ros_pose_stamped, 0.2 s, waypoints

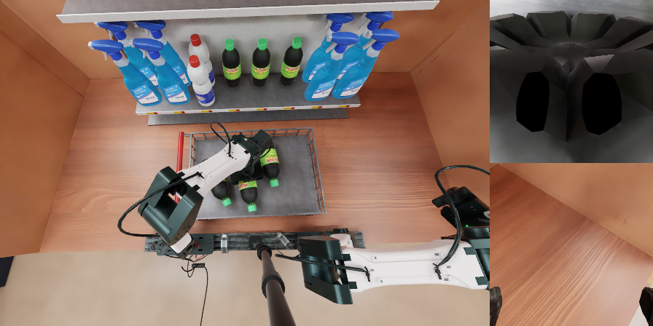R 98 -503 314, 51 -63 -58, -78 -63 -1, 93. L 229 28 64, -13 -2 -99, 18 -98 0, 64. Camera 64 27 792, 30 1 -95, -2 -100 -1
right_pose: {position: {x: 0.0978, y: -0.5030, z: 0.3140}, orientation: {x: 0.801, y: -0.387, z: 0.413, w: 0.195}}
right_gripper: {position: 0.0931}
left_pose: {position: {x: 0.2289, y: 0.0281, z: 0.0644}, orientation: {x: 0.993, y: 0.092, z: -0.068, w: 0.004}}
left_gripper: {position: 0.0636}

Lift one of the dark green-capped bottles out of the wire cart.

right_pose: {position: {x: 0.0977, y: -0.5032, z: 0.3139}, orientation: {x: 0.801, y: -0.386, z: 0.413, w: 0.196}}
right_gripper: {position: 0.0932}
left_pose: {position: {x: 0.2292, y: 0.0284, z: 0.0961}, orientation: {x: 0.993, y: 0.092, z: -0.069, w: 0.003}}
left_gripper: {position: 0.0231}
